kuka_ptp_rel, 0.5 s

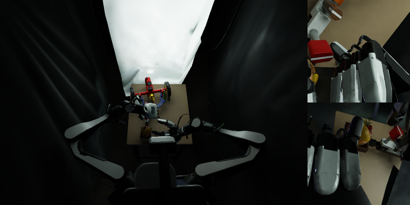R joints -28 -48 40 -121 42 -134, 278 16 189, 66 74 -9, 52 -36 78, 65, tips 47 118 64, 48 28 72, 27 74 -2, 39 71 -18, 48 69 -36. L joints 7 -60 54 145 -40 -51, 378 77 104, -25 7 -97, 27 -95 -14, 24, tips 33 -103 64, 36 -43 72, 25 -74 9, 40 -72 -4, 57 -69 -15. Camera -100 38 1163, 49 -1 -87, 1 -100 1

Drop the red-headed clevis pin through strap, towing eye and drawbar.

R: GRIP(70.2)
L: PTP_REL {A1 2.23, A2 -0.35, A3 0.35, A4 -1.46, A5 1.78, A6 2.17}
L: GRIP(0.0)
